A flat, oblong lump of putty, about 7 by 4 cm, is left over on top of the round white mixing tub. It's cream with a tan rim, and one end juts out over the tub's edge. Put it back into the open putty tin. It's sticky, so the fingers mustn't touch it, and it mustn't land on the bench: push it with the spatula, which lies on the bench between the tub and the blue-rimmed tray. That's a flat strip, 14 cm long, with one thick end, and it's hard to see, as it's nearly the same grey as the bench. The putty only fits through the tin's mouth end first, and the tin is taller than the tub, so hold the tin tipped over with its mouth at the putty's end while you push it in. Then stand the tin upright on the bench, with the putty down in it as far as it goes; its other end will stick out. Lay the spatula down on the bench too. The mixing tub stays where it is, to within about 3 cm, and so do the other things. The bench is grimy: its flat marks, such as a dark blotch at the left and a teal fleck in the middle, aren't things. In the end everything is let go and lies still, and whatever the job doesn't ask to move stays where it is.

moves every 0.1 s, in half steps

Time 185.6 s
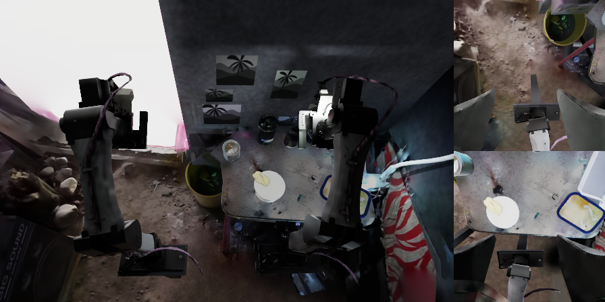C561 R568666353493588547600506503087 L434663352498587549600504497087

R503506500500506500500 L508506503503502500500
R505512503499512501500 L515514505506504497500
R511526503498528504495 L533528510513508496500
R517534507498542504495 L550534511519512494500
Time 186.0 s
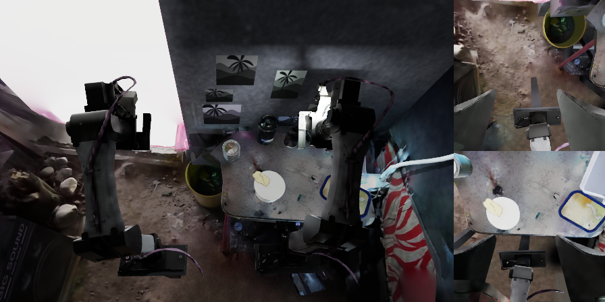C561 R568670354495589545600507498084 L436667354499585552600504494087

R520540501498552504494 L563538511520514493500
R521534500501558504500 L566540511520514490500
R523532498501560504495 L567544512519514488500
R526532499501562504500 L567546512518514487500
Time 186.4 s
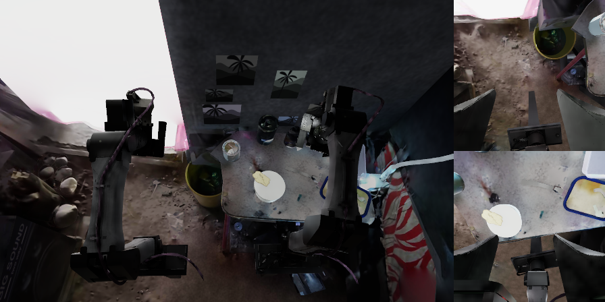C561 R571679355503591542596509473078 L445675356506578562599503486087

R528534499501564504494 L569546511518514487500
R530534500503564503500 L567546509519514488500
R531532502503564503494 L567546509519514488500
R530534503503564503500 L565546509519512488500
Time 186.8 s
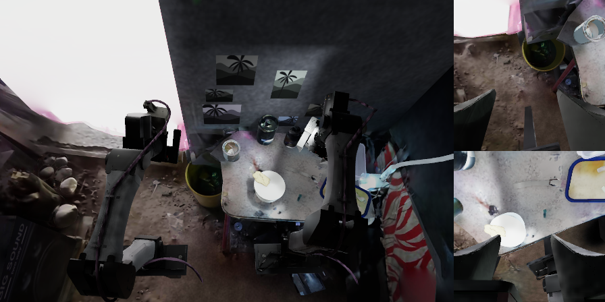C561 R574686355512592537584510447070 L456684359515570570598501478087

R531536505503566503495 L563546511516512488500
R531540505500566503500 L562548509515512489500
R532542506498566504494 L560548510518512490500
R534546508497564503500 L560548510519512491500
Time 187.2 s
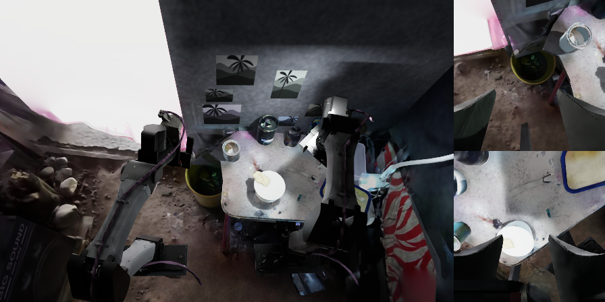C561 R577693355519593531565511425064 L466692361525560576595499470087

R534550508497564503495 L559548509517512492500
R531548507499564501500 L558548510517512492500
R532548506499564501494 L555550510516512494500
R532548506499564501500 L555556510513512494500
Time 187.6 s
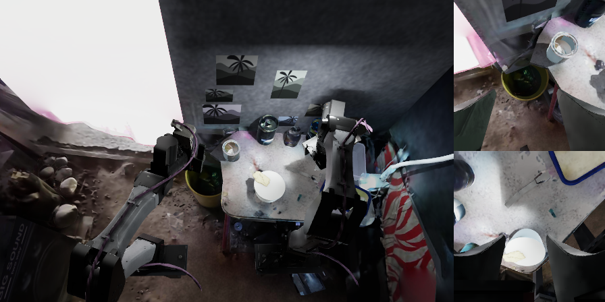C561 R580701355524595521541510409057 L476699363534548581592499461087

R534548508499564501494 L556562512512512495500
R534548508499564501500 L558564510513512494500
R532548509497564500495 L556562509513512494500
R534548508497564500500 L555564507512512495500
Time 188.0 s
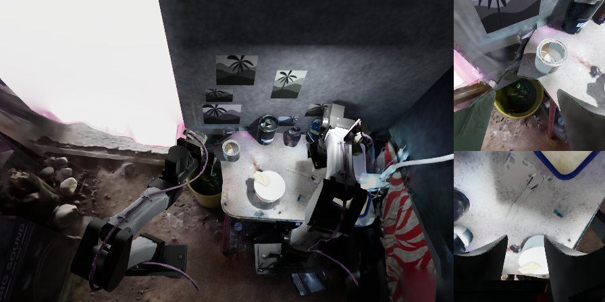C561 R583708356526596511513507401051 L485708366543536583589500454087

R534550508497564500495 L552566510511512498500
R532548506497562500500 L549566510511512498500
R525534504499546499500 L531550502506508500500
R525530504500542497500 L525546501504506502500
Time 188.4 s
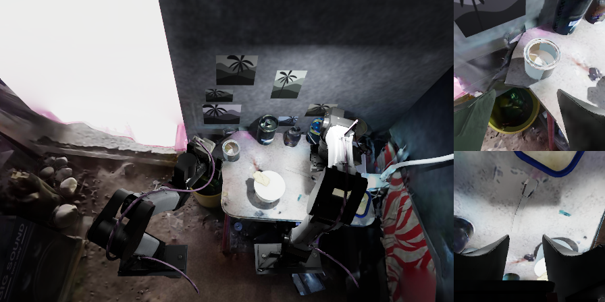C561 R586715356526597501488505401047 L492716367549529582586500449087

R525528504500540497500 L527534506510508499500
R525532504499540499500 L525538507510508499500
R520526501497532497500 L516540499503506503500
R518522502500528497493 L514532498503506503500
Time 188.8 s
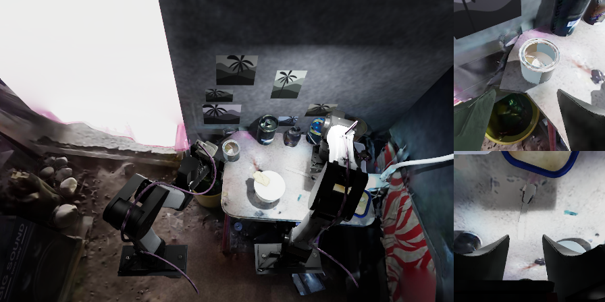C561 R587719357525597497473504404045 L495721369550524583585501448087

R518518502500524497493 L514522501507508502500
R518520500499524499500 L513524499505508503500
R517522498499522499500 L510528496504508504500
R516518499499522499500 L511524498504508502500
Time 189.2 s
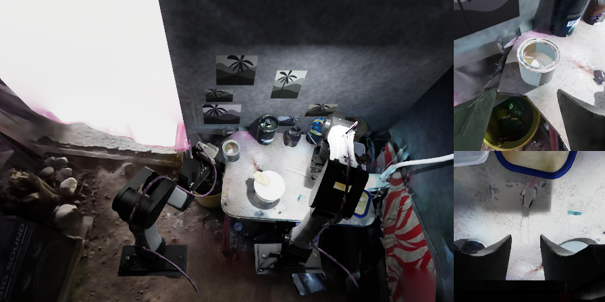C561 R588721357524597494464503407040 L496724370552521583585502447087

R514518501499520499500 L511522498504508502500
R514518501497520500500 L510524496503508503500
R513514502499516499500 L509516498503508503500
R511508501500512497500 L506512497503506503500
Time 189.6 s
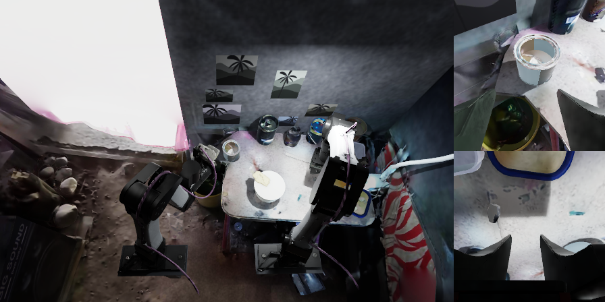C561 R589723357524597491458502409040 L497726370553520582584502445087

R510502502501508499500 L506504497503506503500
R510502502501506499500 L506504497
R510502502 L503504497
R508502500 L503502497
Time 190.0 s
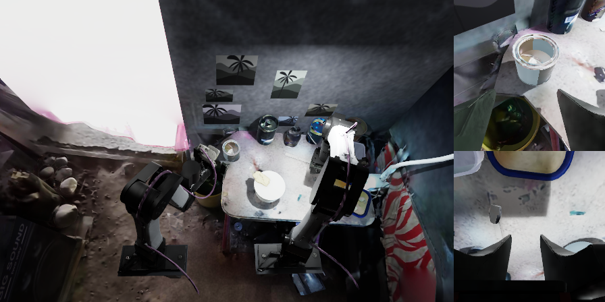C561 R589723357524597491457502410040 L497726370554520582583503445087

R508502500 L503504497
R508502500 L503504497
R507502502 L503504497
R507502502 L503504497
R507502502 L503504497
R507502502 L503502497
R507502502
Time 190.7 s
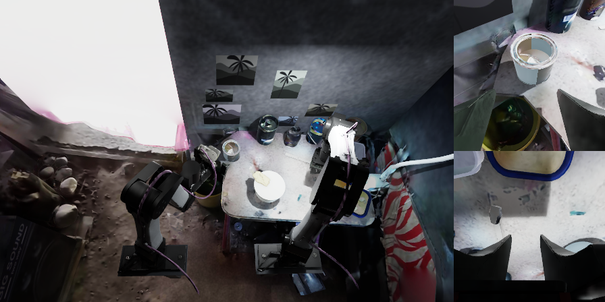C561 R589723357524597491457502410040 L498727370555520581582504443087

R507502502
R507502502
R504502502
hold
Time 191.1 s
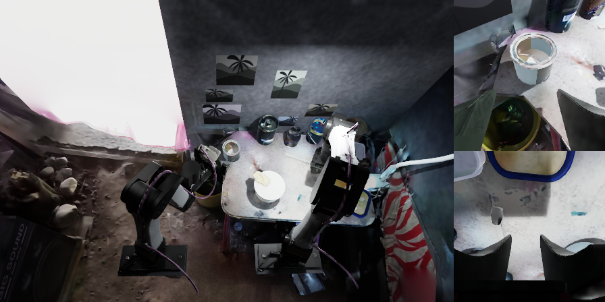C561 R590723357524597491456503410040 L498727370555520581582504443087

hold
hold
R505506509 L507504502
R508510517 L511506503
R518518538503498503500 L522514507
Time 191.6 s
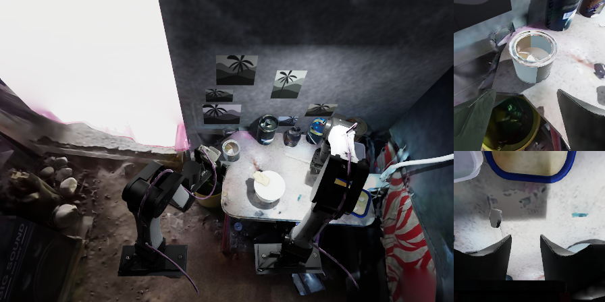C561 R590726357523597489455500411040 L498728369555521581582504443087

R526520560507496505500 L533512513
R530520570510494505500 L540506526
R523522565508492506500 L535494539504496496500
R513510545507492505500 L524486535504494496500
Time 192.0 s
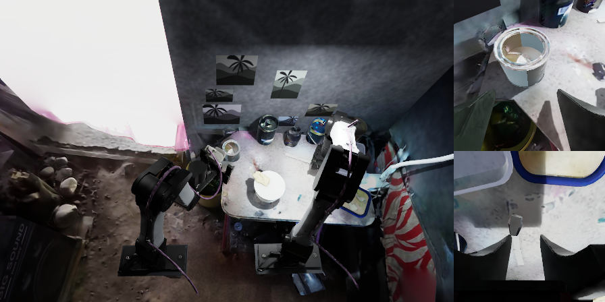C561 R594732365520597491455501411040 L503731371557522579581504441087

R508512530505492503500 L522488534504494496500
R506514522506494500500 L524490535503496497500
R505512520506494500500 L520494531
R501512510 L520494531
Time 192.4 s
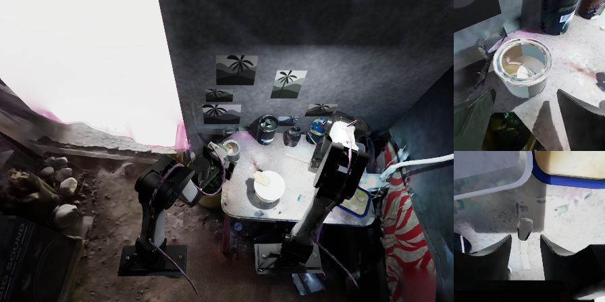C561 R595735369520598493456503410040 L505731375556520580581505442087

R500514506 L521494529
R499516501 L522496531
R496516496497496503500 L519492524
R495514494496496504500 L516492524
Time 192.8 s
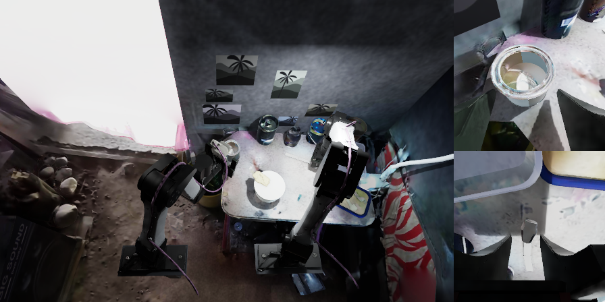C561 R596737370521598494456504410040 L507731377556520580581505442087

R495514494497496503500 L516494524
R496514496 L517494525
R496512496 L516496521
R495512494 L516494521
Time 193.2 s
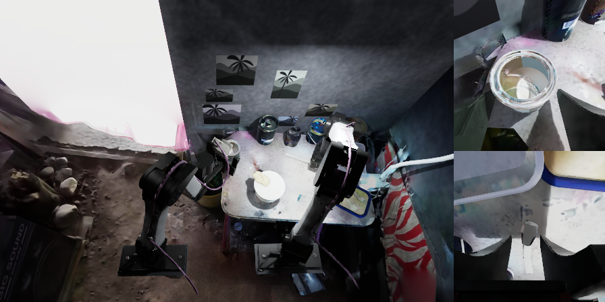C561 R596738370521598494456504410040 L509732379556520580581505442087

R495512494 L515494519
R496510493497496503500 L513494518
R495508494 L511492515
R495506494 L511492512
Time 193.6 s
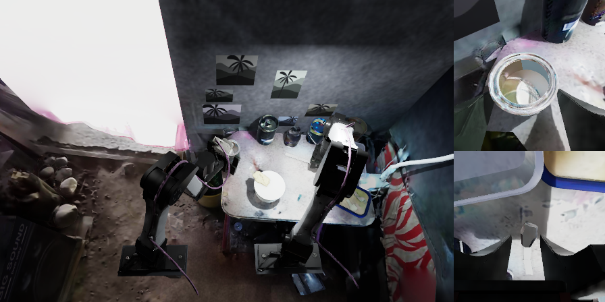C561 R596739370521598494456504410040 L509732380556520580581505442087

R495506494 L509492510
R496506496 L509492510
R496506496 L508492512
R496506496 L508492512
R496506496 L508492512
R496506496 L508492512
R496506496 L508492512
R496504496 L508494509
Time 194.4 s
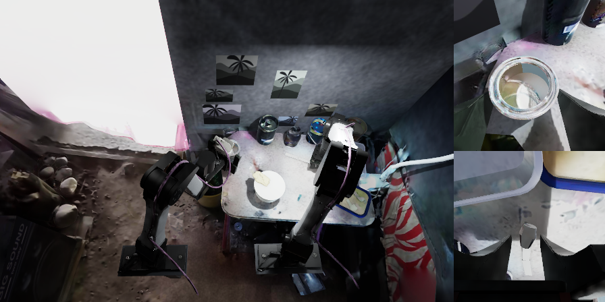C561 R596739369520598494457503410040 L510731381556520581581505442087

R497502497 L504498504
hold
hold
hold
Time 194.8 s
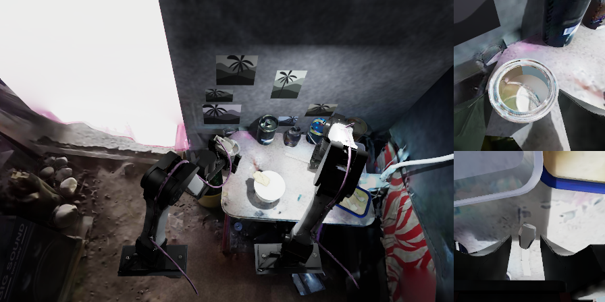C561 R595739369520598494457503410040 L510731381556519581582505443087

R499500499500498500460 L501500501499498499460
R499500499500498500460 L501500501499498499460
R499500499500500500479 L503500500499500499460
R500500497500500500479 L501500501499500499460
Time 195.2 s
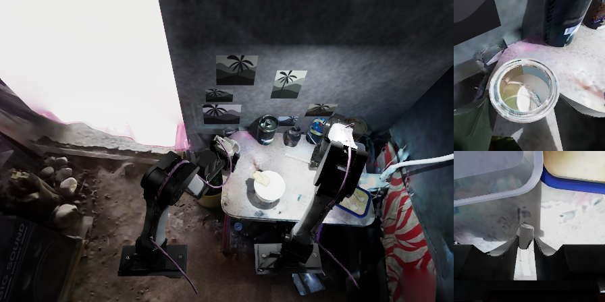C561 R595740369520598494458503409022 L510731382555520581582505443071

R501500499500500500479 L501500501499500499460
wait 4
R499488499503496497490 L501492499
R496476498504494496490 L501484499499502501490
R489450497513486494490 L500468497498504504490
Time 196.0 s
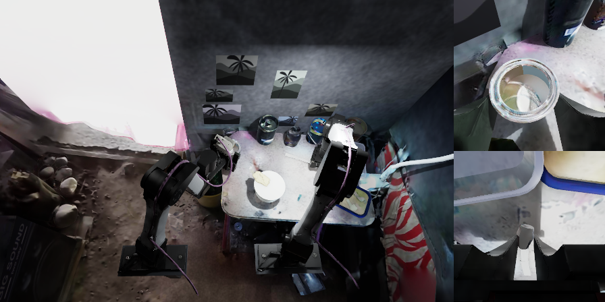C561 R595739369519598494459503409022 L510731382555521581582505443071

R483426496522480491490 L500452494500508506490
R479410500532472488490 L502444490502516511490
R478406509539468487490 L508436491506524516490
R471422504537464488490 L513434488510532523490
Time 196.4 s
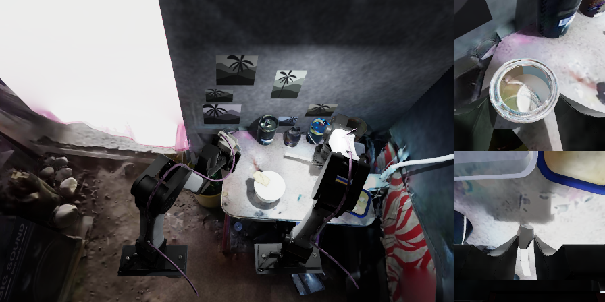C561 R594730367525596512470519407022 L511730379557534575578507437071

R466436501536460489490 L515432489513538526490
R460444498536458492490 L516432491517542528490
R460444498536458492490 L516432491518544529490
R460446498537458494490 L516434491520546528490
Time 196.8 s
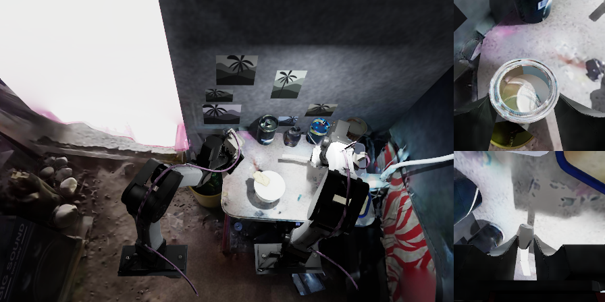C561 R590725367525591534488538408022 L512729375562549561563515424071

R462452499539458495490 L516438491518548527490
R462458499538458498490 L518440490520548525490
R465462497538458501490 L518444490520548525490
R465462497538458501490 L518446490520548525490
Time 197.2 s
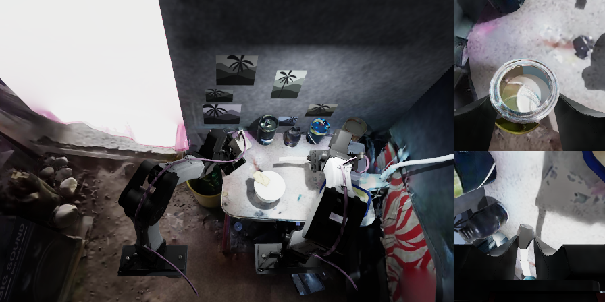C561 R587722366519581555505555417022 L513728371563563546542521412071

R460460498540456502490 L516448491518548527490
R458462498541456504490 L522450488517550525490
R458462498541454504490 L527452492519550524490
R455466498541454506490 L530456495517550522490
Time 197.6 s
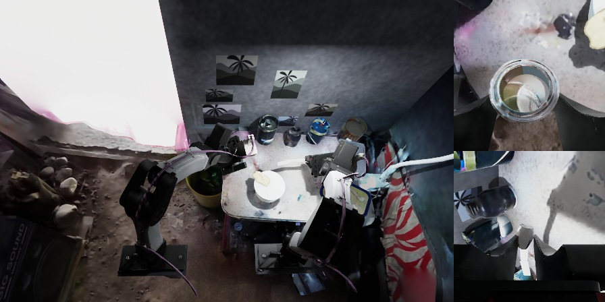C561 R584721365506569572518570431022 L513726366558575531519524405071

R455468498541454509490 L527468494516550524490
R453470496542454514490 L525478491513550526490
R451470496542454514490 L523480496513548526490
R449472494540452515490 L523480501513548526490
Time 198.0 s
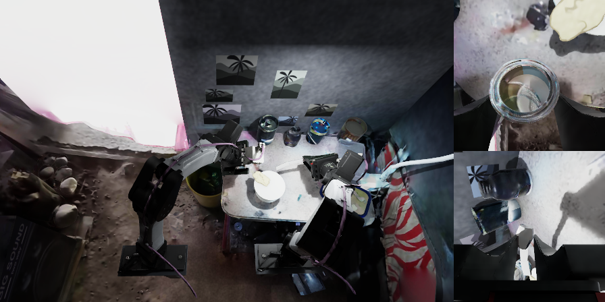C561 R581719365489553584525583450022 L515727361549586515493522403071

R448478493539452516490 L524482506513546526490
R448484490539452519490 L522486510511546525490
R448484487537452520490 L522490510510546526490
R446486484534452523490 L519494510510546526490
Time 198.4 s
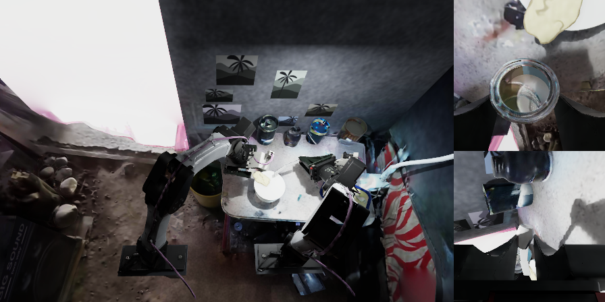C561 R577720366469536588526592472022 L516728359535594504469515406071

R447486483534452526490 L519494510510546526490
R449486482531454526490 L519494510509544525490
R453488480526458525490 L518494511509540522490
R459486481521462524490 L516494512508536517490
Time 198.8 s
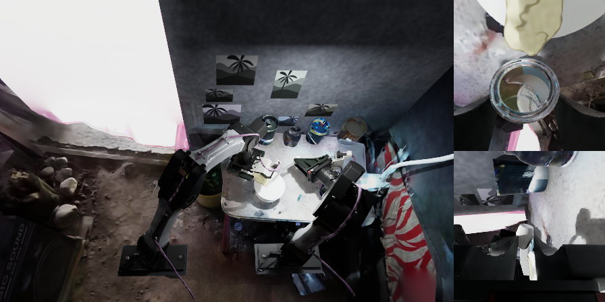C561 R572721366450518585522597492022 L518729358520598497450508414071

R464486481519466524490 L511494509506532516490
R467486481517468525490 L511494509506530516490
R470488481511474525490 L511492509506526513490
R471490480503476524490 L511492509505522509490
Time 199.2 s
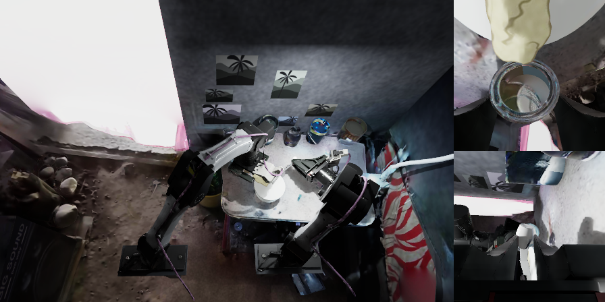C561 R570721365441506580518598506022 L519730358510599495440502420071

R474490483499480523490 L508492509505518506490
R481488488498484515490 L505490509505514503490
R482490489492488515490 L505490506504512502490
R485490492495490510490 L505490506504508499490
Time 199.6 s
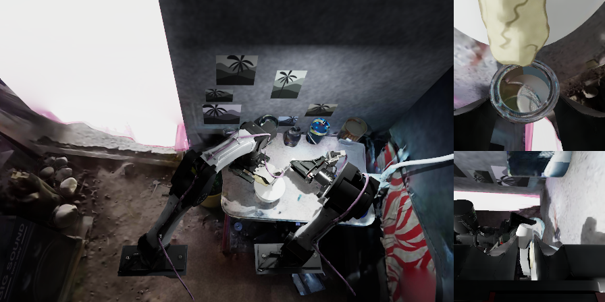C561 R568722364437502577510599506022 L519730358506600495436500423071

R488488495500492506490 L505490506503508497490
R490488495501492504490 L505490506503506497490
R490492495500492506490 L507490505503506497490
R490494495498492504490 L507490505503506497490
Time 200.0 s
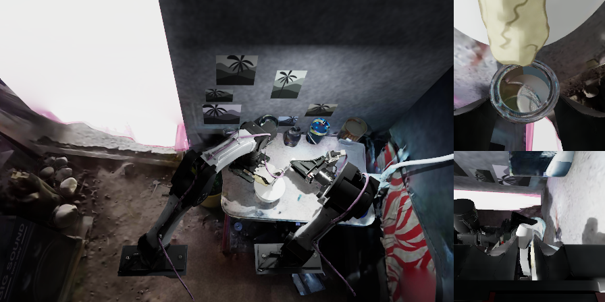C561 R568721364436501577509599507022 L519730358506600495436500423071

R489492497498494504490 L505490503503506497490
R490490498501494501490 L504490504503506497490
R490488498503494500490 L505492503503506497490
R492490497501494501490 L505492503503506497490
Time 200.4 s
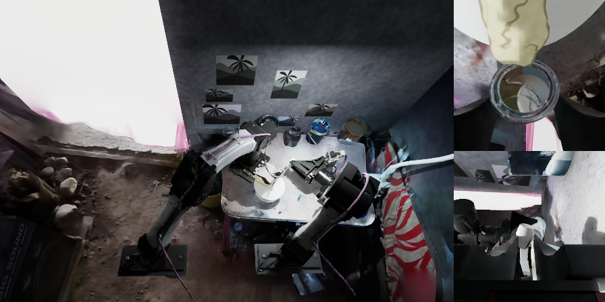C561 R568722364436501577509599506022 L519730358506600495436500423071

R492490497501494501490 L505490503503506497490
R492490497501494501490 L504492504503506497490
R490490498500494503490 L504490504503506497490
R490492498500494503490 L508492503502508496490
R489494497500494503490 L511494503502508496490
R489498497501494501490 L517494501500508494490
R487502498 L524496497499510493490
R487506498 L527494492499510493490
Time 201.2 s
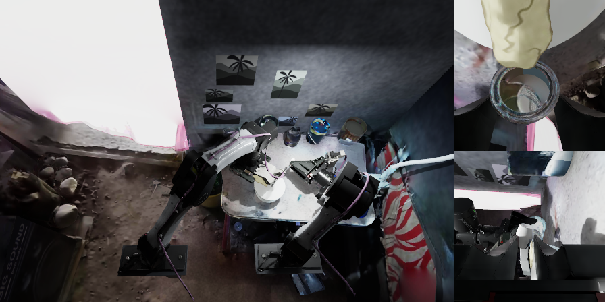C561 R568722364436501577510599507022 L520731358506600495435501424071

R486508496 L529492487499508493490
R486506496498496504490 L528492486500506494490
R486506499 L526490487500506494490
R487504501497498505490 L522490488499504496490
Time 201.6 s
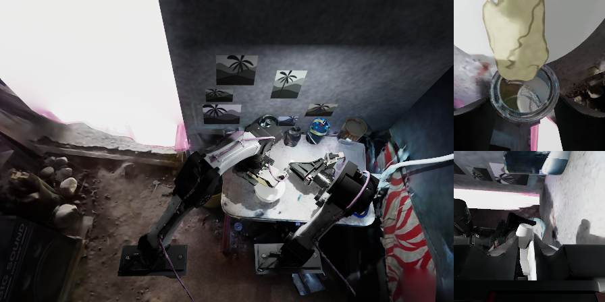C561 R568724363436500577509599508022 L523731356507600495433501426071

R487504501496498504490 L520490490
R487504501 L518492490
R489504502 L516492491
R490502504 L515492492
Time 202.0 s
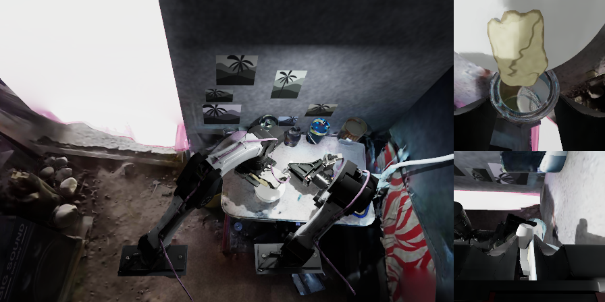C561 R567725363436500577507600505022 L525731355507600495432501426071

R491502502 L512490495
R491500502 L510492496
R491498502 L510490496
R493498504 L509492498
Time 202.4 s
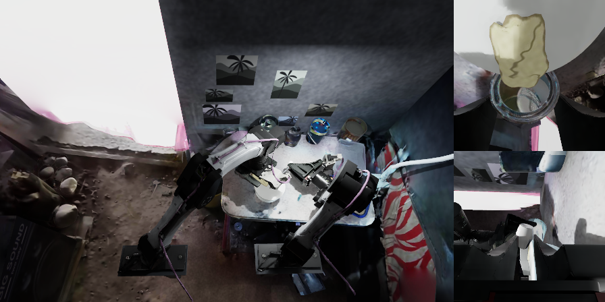C561 R567725363436501577507600505022 L525731355507600495433501426071

R493498504 L509490498
R493498504 L507492496
R493498504 L507492496
R493498504 L507492496
R494498503 L507492496
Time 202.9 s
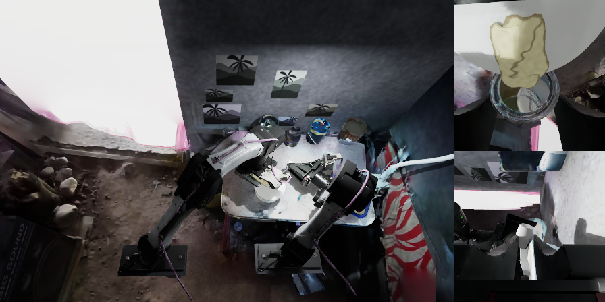C561 R566725363436501577507600505022 L525731355507600495433501426071

R497498503 L507492496
L507492496
L506492497
L506492500
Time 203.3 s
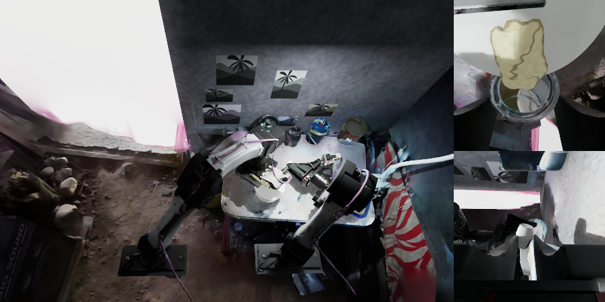C561 R566725363435501576507600505022 L526731354507600494432501426071

L504492502
L503492503
L501492501
L501492501
L501492501
L501492501
L501492501
L501492501
L501492501
L501492501
R498500504 L501492501
R497500505 L501494501
